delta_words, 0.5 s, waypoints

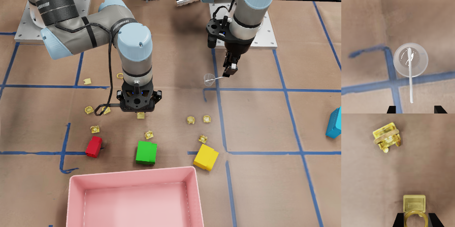R -52 774 453, 0 100 1, -100 0 -3, 24. L 227 720 578, -2 100 0, 14 0 99, 36. Camera 804, 5 87 49, 100 -6 0

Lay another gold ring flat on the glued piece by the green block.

R right 1 down 11 near 12 tipaway 0 close 7 L right 0 close 1
